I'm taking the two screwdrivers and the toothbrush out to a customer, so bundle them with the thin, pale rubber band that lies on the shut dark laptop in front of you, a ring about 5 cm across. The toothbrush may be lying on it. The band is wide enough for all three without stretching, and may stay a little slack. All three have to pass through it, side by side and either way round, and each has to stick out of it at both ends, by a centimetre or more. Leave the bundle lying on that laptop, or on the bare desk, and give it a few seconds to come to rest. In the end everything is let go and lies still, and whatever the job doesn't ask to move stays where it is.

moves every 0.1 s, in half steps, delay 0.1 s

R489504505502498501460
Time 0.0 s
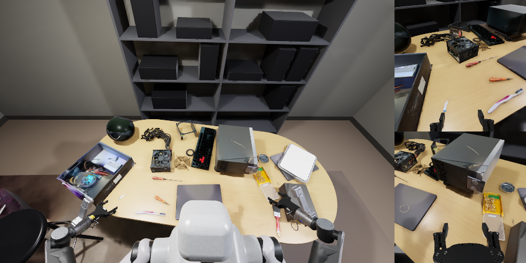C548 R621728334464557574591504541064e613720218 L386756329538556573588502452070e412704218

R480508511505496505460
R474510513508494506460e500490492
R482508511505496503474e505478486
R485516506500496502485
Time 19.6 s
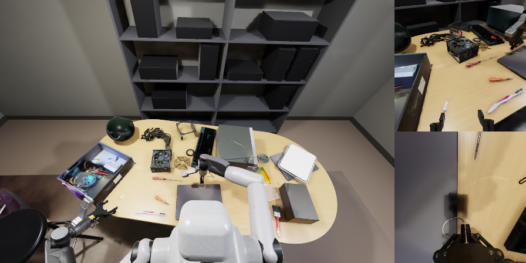C548 R521788381499600500496500600001e583694337 L386756329538556573588502452070e412704218

R496504499
R494504500
R494504501
R496502499
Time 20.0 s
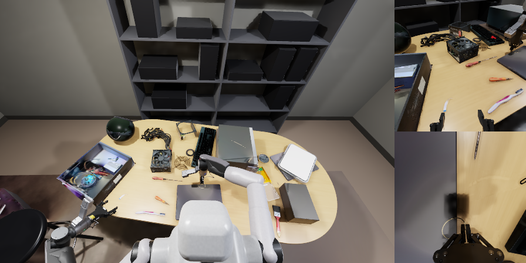C548 R521789381499600500496500600001e582694337 L386756329538556573588502452070e412704218

hold
R498500499
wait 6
R498498499500500500514
R498498499500500500508
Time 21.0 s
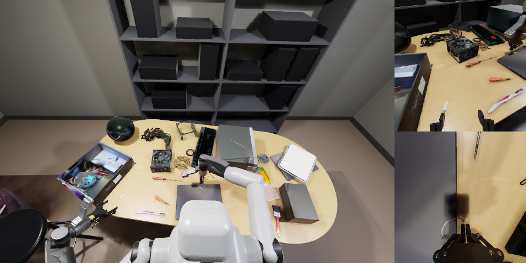C548 R521790381499600500496500600005e582694337 L386756329538556573588502452070e412704218

hold
hold
hold
hold
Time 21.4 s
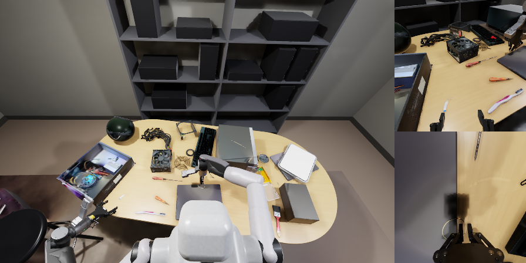C548 R521790381499600500496500600009e582695337 L386756329538556573588502452070e412704218

hold
R500502500
R500504500
R500506500
R500508502
R500508502
R502508500
R502510500
R502508500
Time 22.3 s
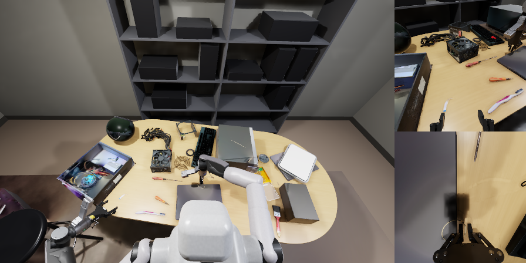C548 R521791381499600500496500600009e582695337 L386756329538556573588502452070e412704218

R502506500
R502504501
R502504500
R502504500
R502504500
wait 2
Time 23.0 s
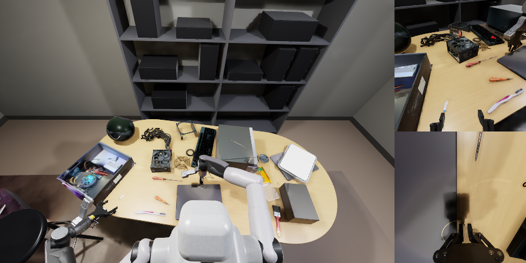C548 R521791381499600500496500600009e582695337 L386756329538556573588502452070e412704218

hold
R500502502500500500495
R500500502500500500495
R500500500500500500495
hold
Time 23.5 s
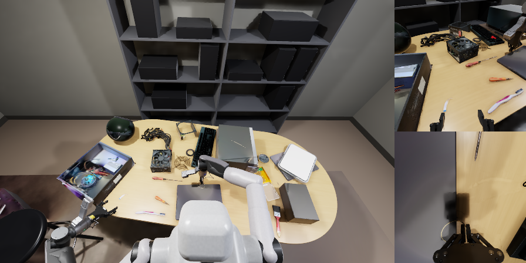C548 R521792381499600500496500600001e582695337 L386756329538556573588502452070e412704218

hold
hold
R500500500500500500508
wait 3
R500488500
R500476498
R500470500
R499472496506488507500
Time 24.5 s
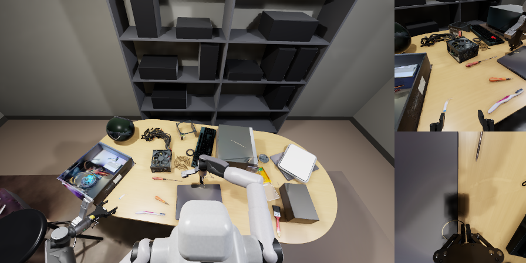C548 R521788380498600500494499600001e585694337 L386756329538556573588502452070e412704218

R499474490511480512500
R502482485514474515500
R501488481515472517500
R503494479515470517500
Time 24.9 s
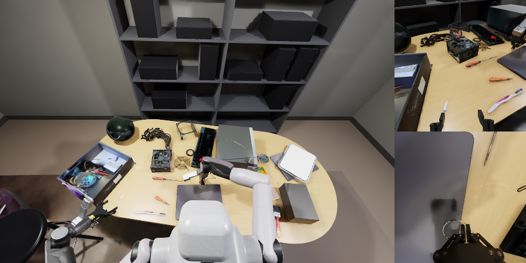C548 R520785378489599508478489597001e593692335 L386756329538556573588502452070e412704218

R502496477515470517500
R504498474514472515500
R504498474514472515500
R504498474512470516500
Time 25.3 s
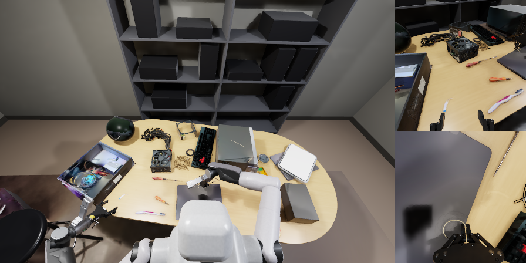C548 R520784373472595516457473586001e606693330 L386756329538556573588502452070e412704218

R506500476512470516500e552512470
R506500476515472517500e549514467
R502498475513472517500
R504498474514472515500
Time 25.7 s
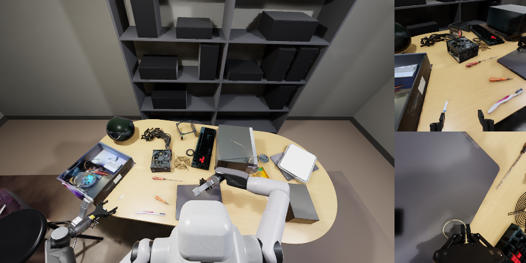C548 R519783369459590518445460574001e614693325 L386756329538556573588502452070e412704218

R504500476514472515500
R506502474512472516500
R506500476514472515500
R506500476514472515500
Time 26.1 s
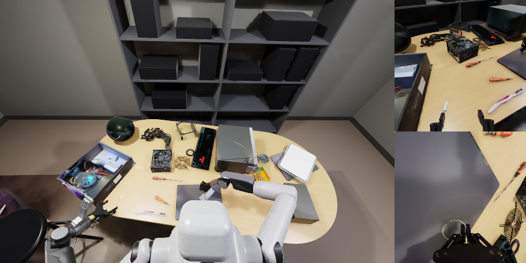C548 R519782364444581517436444553001e621694320 L386756329538556573588502452070e412704218

R504500476512472516500e526514473
R507502486506484509500e516514482
R506502490506488509500
R499496488511482512500
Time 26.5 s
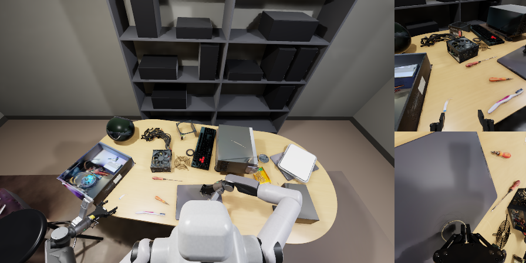C548 R519782361436575514434437540001e624695316 L386756329538556573588502452070e412704218

R505500488509484510500
R505502488506484509500
R505502488508484508500
R505502488508486506500
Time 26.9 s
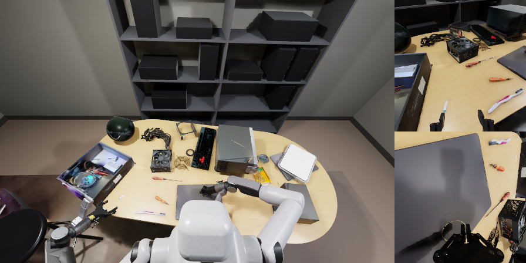C548 R519781358429570510435429527001e626696315 L386756329538556573588502452070e412704218

R504502491503488505500
R502500493504488507500
R503502495506490507500
R504502493505490505500
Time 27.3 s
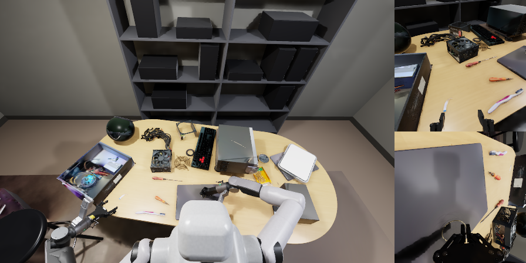C548 R519781356424565506436425517001e626696314 L386756329538556573588502452070e412704218

R504502493505490505500
R503502495503492505500e504510493
R505502495503494503500
R503500497503494503500
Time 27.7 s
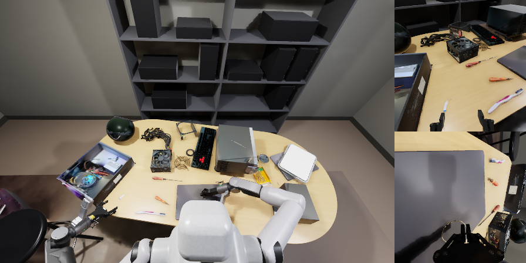C548 R520781354422563503438422510001e627697313 L386756329538556573588502452070e412704218

R501498496503492503500
R501500496505492505500
R499498496505492505500
R501500496503494503500
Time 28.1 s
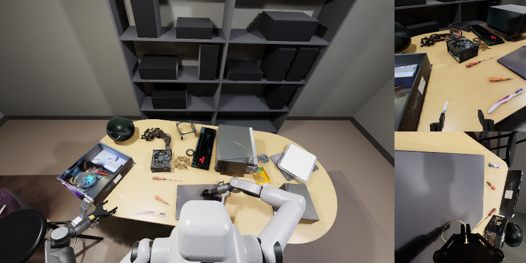C548 R520781353420560500440420505001e627698313 L386756329538556573588502452070e412704218

R501500498503494503500
R501500496503492505500
R501500496503492505500
R501500496503494503500
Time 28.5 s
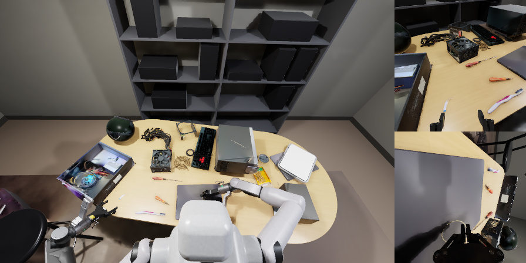C548 R520781352418558498442418499001e627698313 L386756329538556573588502452070e412704218

hold
hold
hold
hold
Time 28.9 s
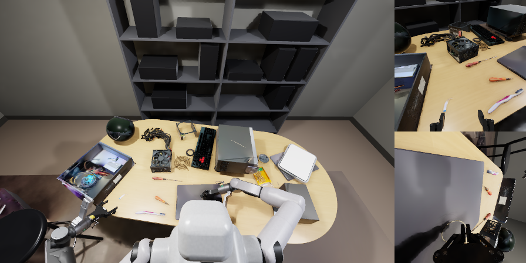C548 R520781352418557497443418498001e627699313 L386756329538557573588502452070e410704220

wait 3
L513508509499506502500e492498508
L547526530496524507500e472492530
L591550549491548515500e450482562
L622570550486566520500e434470589
L634582532484578525500e430456608
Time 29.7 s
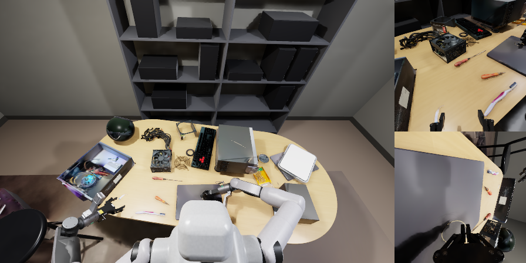C548 R520781352418557497443418498001e627699313 L405767337554566552564507424070e402699232

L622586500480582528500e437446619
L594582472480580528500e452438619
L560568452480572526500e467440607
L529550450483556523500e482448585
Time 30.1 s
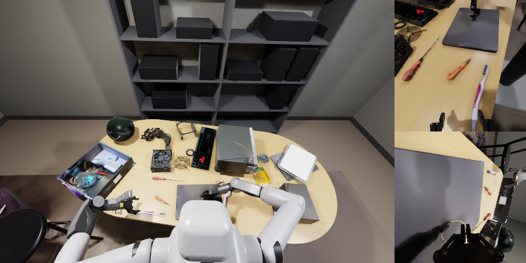C548 R520781352418557497443418498001e627699313 L422781332558580515520504402070e394691249

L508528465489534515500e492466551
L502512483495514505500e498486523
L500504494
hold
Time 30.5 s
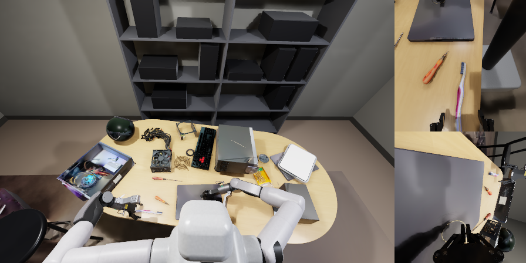C548 R520781352418557497443418498001e627699313 L423785328555584503505500400070e392685258

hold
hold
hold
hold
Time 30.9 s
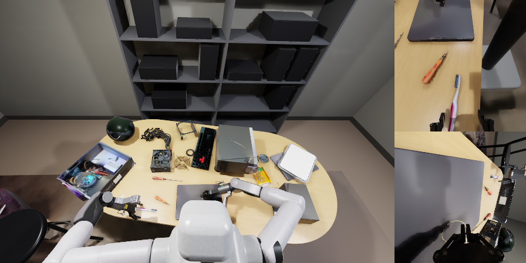C548 R520781352418557497443418498001e627699313 L423785328555584503505500400070e392685258

hold
L498500500e500498502
L496500501e500500502
L496500501e500502502
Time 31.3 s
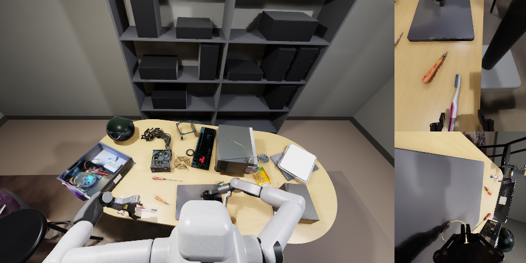C548 R520781352418557497443418498001e627699313 L422785328555584503505500400070e392685258

L494500501e500504502
L492502500e500506502
L492502500500500498500e500508502
L492504500e500510502
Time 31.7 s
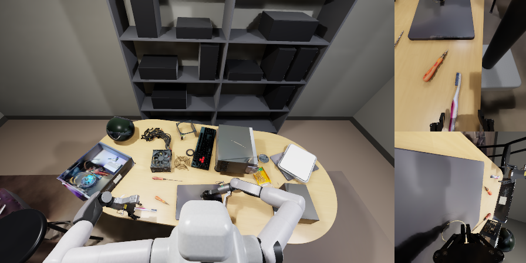C548 R520781352418557497443418498001e627699313 L421785328555584503505500400070e392686258

L490502502499500496500e500510502
L490502502e501512504
L491502506e501510506
L491502506501502496500e500510506
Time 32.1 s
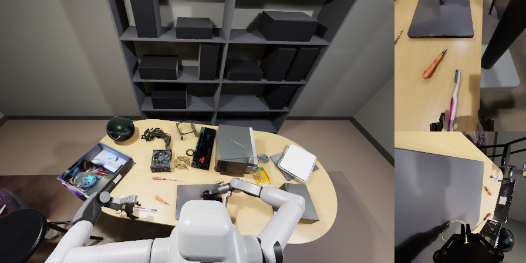C548 R520781352418557497443418498001e627699313 L419786328556583502505499400070e393688259

L493504504e501512510
L492502510501502498500e501510510
L494502510501504498500e501510512
L492502510501506498500e502510516
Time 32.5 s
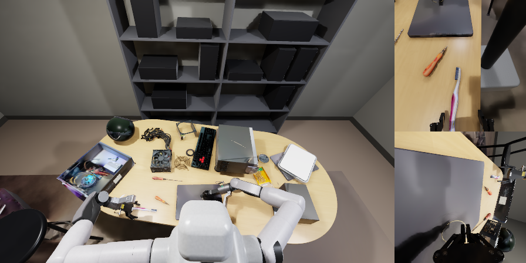C548 R520781352418557497443418498001e627699313 L417787328558582501502499400070e393690261

L491500513501506498500e500508516
L491498515502506500500e501506518
L489496515500506502500e500504516
L489496513500506502500e501502518
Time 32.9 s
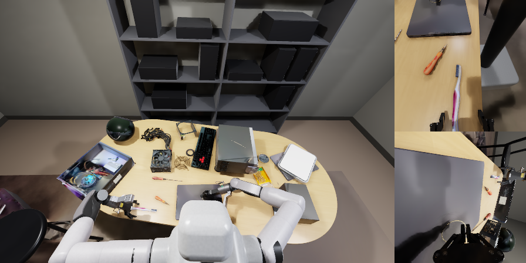C548 R520781352418557497443418498001e627699313 L415787330558582498498499400070e393691264

L487496514502506501500e501500518
L486494512500506502500e501498518
L486492512500506502500e501498518
L487492514500506502500e500496516
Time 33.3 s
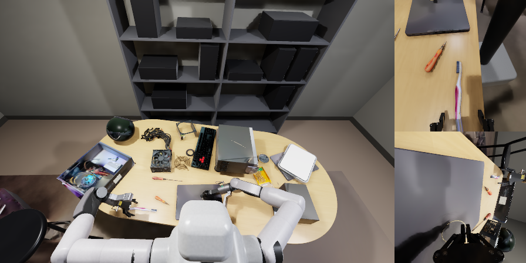C548 R520781352418557497443418498001e627699313 L412786332556582496494500400070e393691268

L486492512501504504500e501496514
L488492511501504504500e501496510
L487494505e500496508
L491496504e500498508
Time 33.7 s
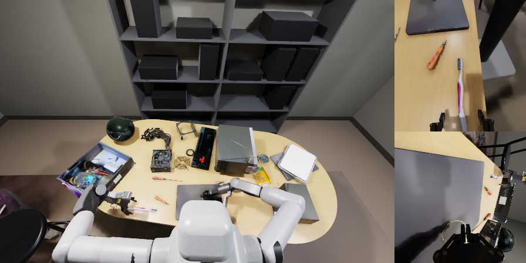C548 R520781352418557497443418498001e627699313 L409785333554584495491500400070e393690270

L497498503500502500500e501498504
Le500500502
hold
hold
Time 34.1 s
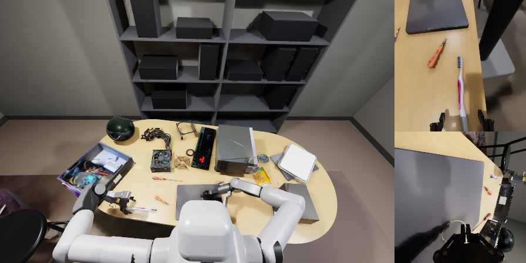C548 R520781352418557497443418498001e627699313 L408785334554584495491500400070e393690271

hold
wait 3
L500500500500496500462
L500500498500492500462
L501502496500484502473
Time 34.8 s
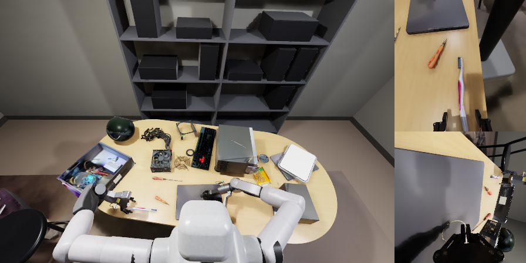C548 R520781352418557497443418498001e627699313 L409785334554584497494500400037e393689269

L500504494500480502492
L499510490498484500500
L498516492498490500500
L500514494
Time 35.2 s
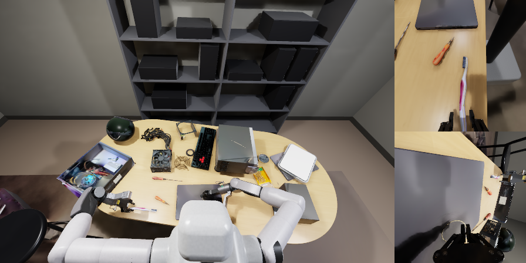C548 R520781352418557497443418498001e627699313 L409787333554584502504500400033e393688267

L501512496
L500512498
L500514498
L500514498
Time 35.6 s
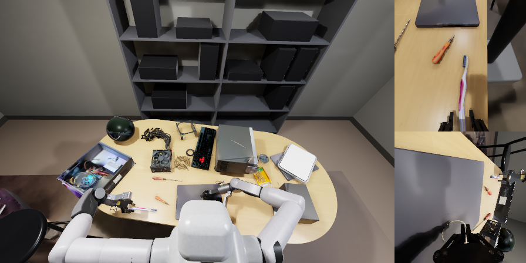C548 R520781352418557497443418498001e627699313 L409788333554584502504500400033e393688268

L500514498
L500512498
L500508498
L500506498
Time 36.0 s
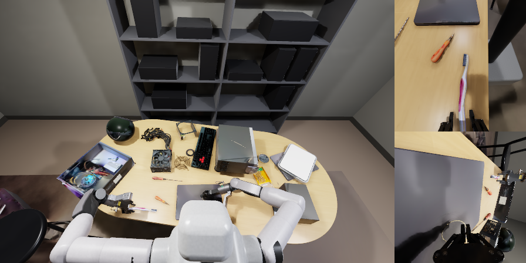C548 R520781352418557497443418498001e627699313 L409790333554584502504500400033e393689268

L498504499
hold
hold
hold
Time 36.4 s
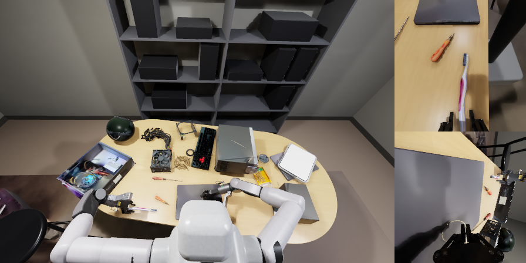C548 R520781352418557497443418498001e627699313 L409790333554584502504500400033e393689268

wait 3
L500500500500498500467
L500500500500498500467
L502500500500500498480
L500498500500500500491
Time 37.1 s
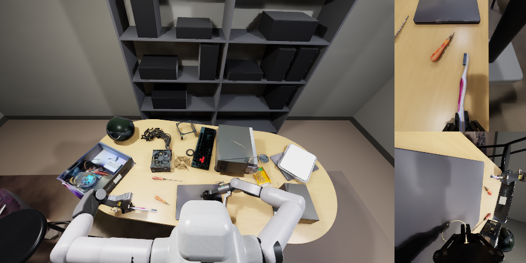C548 R520781352418557497443418498001e627699313 L409790333554584502505500400010e393689268

L500500500500500500491
L500498500500500500491
L498486500
L498472500
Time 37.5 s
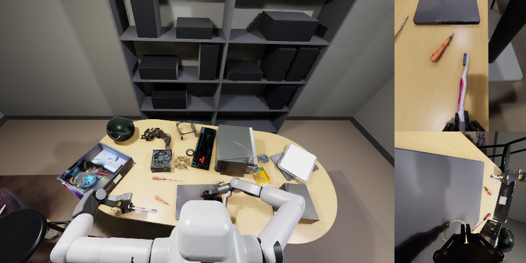C548 R520781352418557497443418498001e627699313 L409790332554584502505499400010e393689268

L501464504
L505464505
L514464507
L520462507
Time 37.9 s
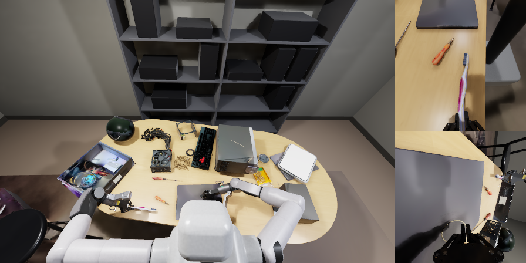C548 R520781352418557497443418498001e627699313 L410784333554584502505499400010e392686265

L514474507
L505490505
hold
hold
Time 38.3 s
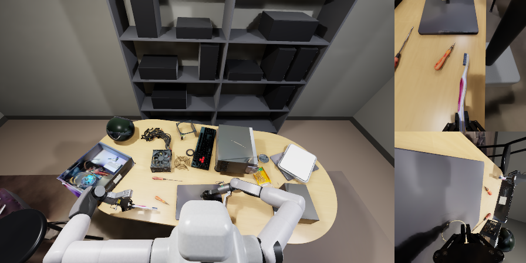C548 R520781352418557497443418498001e627699313 L411781333554584502505500400010e392685265

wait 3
L515500511501498498491e500502502
L553504530504494493491e501506510
L604508554505490486491e502514524
L649510566504490484491e503518538
L674506570502490485491e506516550
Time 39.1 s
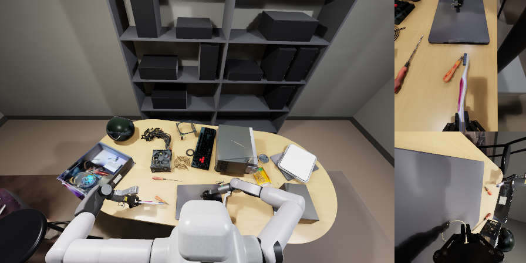C548 R520781352418557497443418498001e627699313 L429782343559580509513502401010e393686269

L683500557499490490491e508510558
L676498536499492496491e511502561
L655498510497496503491e513492561
L623502490494498510491e512486557
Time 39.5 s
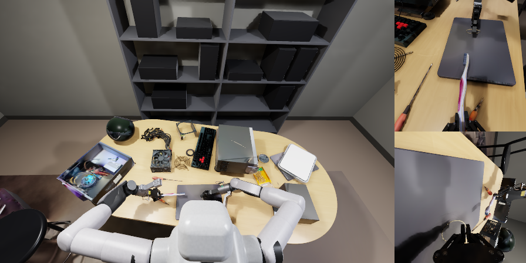C548 R520781352418557497443418498001e627699313 L465783352560579514522500403010e395687280

L590504481495500514491e512482548
L560504477497502513491e512482538
L532502482501502510491e508486523
L512502491e502494510
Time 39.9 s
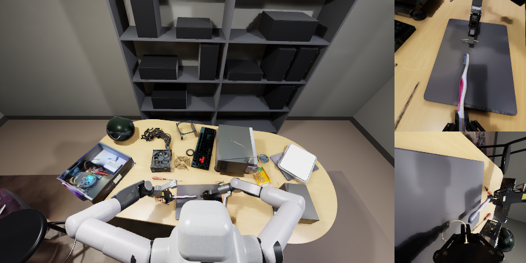C548 R520781352418557497443418498001e627699313 L475784349553584513523500403010e396685287

L503500497
hold
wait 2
L516506504
L531510509
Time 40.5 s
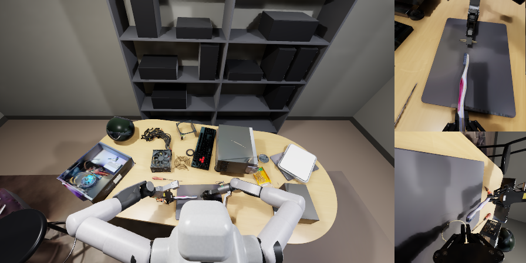C548 R520781352418557497443418498001e627699313 L477784349553584513523501403010e397685289

L539510507
L541508506
L544504503
L546500501
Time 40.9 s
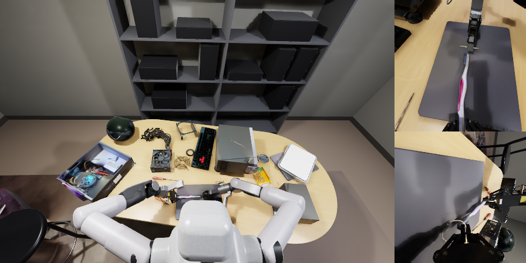C548 R520781352418557497443418498001e627699313 L486785350553584513523501403010e400686295

L547500498
L547500498
L547500497
L547498497
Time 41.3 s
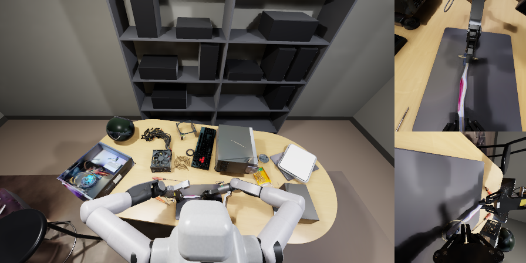C548 R520781352418557497443418498001e627699313 L493785350553584513523501403010e403687300

L547500497
L547500497
L547500497
L547498497
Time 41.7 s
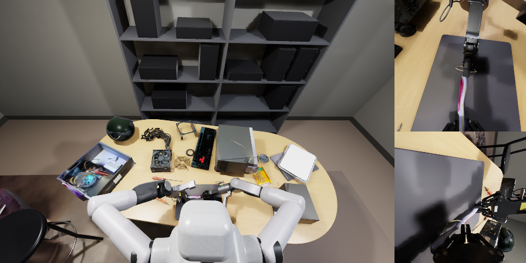C548 R520781352418557497443418498001e627699313 L502785350553584513523501403010e407689305

L547498497
L545500497
L528500497
L524500498
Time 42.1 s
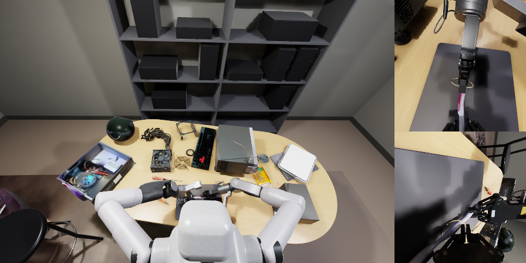C548 R520781352418557497443418498001e627699313 L510785349553584512522500402010e411691310

L525500500
L527500499
L516500500
L513504501
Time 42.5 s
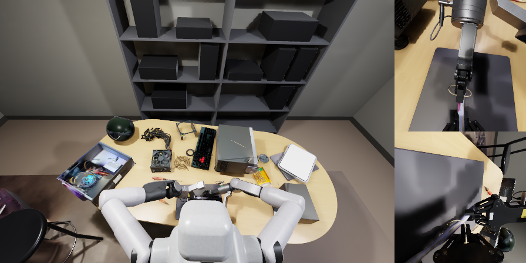C548 R520781352418557497443418498001e627699313 L514785349553584512522500402010e413692312

L511506501
L511506501
L511506501
L511506501
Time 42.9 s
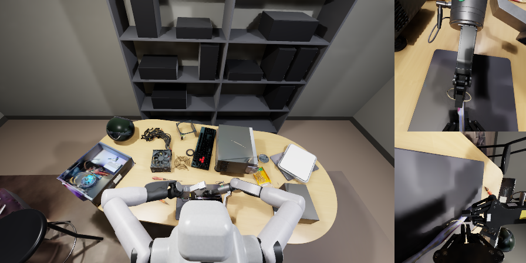C548 R520781352418557497443418498001e627699313 L517786349553584512522501402010e415693313

L508506500
L506504500
L504502501
hold
